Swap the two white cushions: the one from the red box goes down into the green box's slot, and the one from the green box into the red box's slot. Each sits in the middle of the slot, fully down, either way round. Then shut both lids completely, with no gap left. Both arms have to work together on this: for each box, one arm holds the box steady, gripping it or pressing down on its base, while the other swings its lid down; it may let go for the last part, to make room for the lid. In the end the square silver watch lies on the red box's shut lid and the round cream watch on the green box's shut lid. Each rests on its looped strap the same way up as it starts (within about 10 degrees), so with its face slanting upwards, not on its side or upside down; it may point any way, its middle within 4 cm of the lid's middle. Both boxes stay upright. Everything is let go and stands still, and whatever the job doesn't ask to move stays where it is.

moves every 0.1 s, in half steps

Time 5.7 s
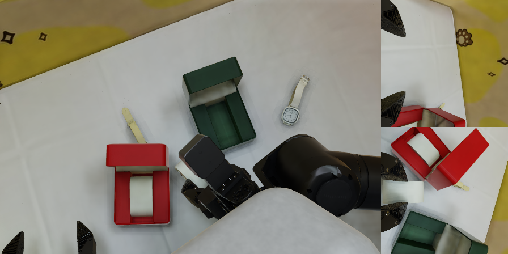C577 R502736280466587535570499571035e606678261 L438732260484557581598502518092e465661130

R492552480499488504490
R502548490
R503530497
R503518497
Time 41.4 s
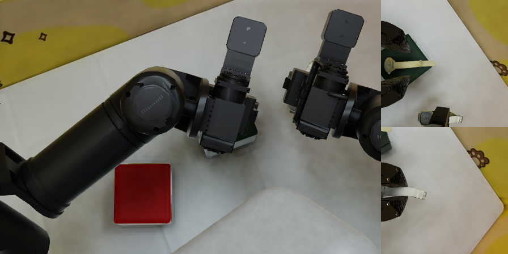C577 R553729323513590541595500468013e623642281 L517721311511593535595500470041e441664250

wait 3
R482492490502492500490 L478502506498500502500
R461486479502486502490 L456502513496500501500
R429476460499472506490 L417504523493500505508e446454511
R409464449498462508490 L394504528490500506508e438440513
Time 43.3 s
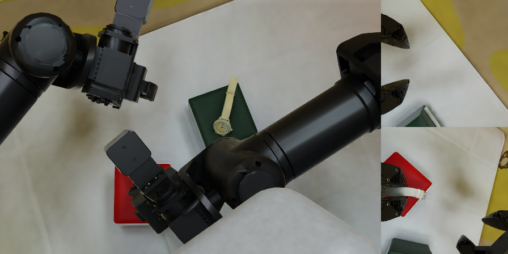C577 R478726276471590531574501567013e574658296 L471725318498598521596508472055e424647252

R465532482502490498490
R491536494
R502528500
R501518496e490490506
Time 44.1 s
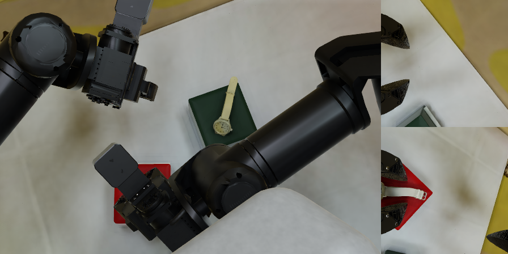C577 R475732274470590531572500570040e568657297 L472725318498598521596508472055e424647252

R502474500 Le497490503
R500448500 L496498501
R509418498497498503500
R522402494495496503500e524442530
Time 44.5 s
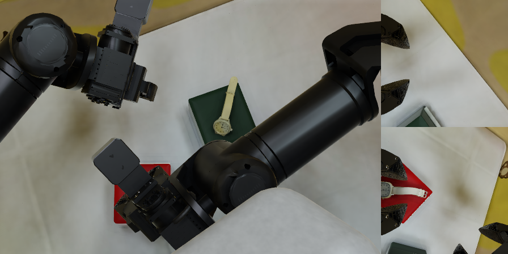C577 R478720273470591529571501570042e570653299 L471725318498598521596508472055e423646252

R524416495495496503500e523440527
R519434498497496503500
R510466500
R502488502
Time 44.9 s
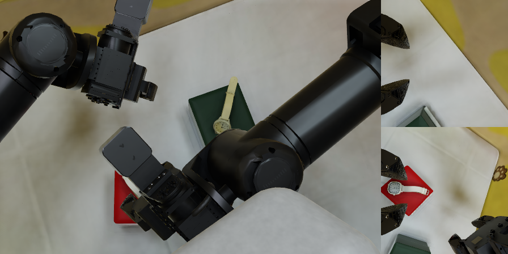C577 R481709273468591526570504571042e574645303 L471725318498598521596508472055e423646252

hold
hold
hold
hold
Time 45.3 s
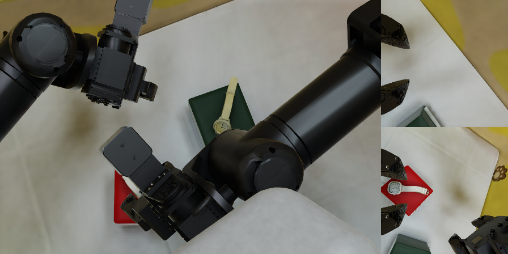C577 R481709273468591526570504571042e574645303 L471725318498598521596508472055e423646252

hold
hold
hold
hold
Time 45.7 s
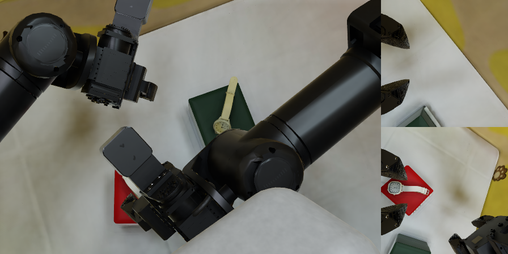C577 R481709273468591526570504571042e574645303 L471725318498598521596508472055e423646252

hold
hold
hold
hold
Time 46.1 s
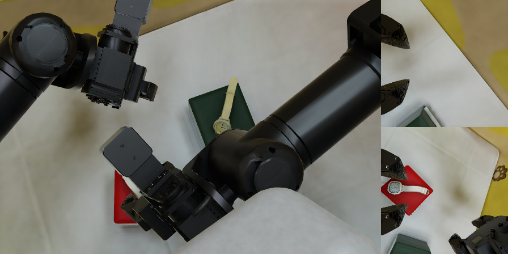C577 R481709273468591526570504571042e574645303 L471725318498598521596508472055e423646252

done
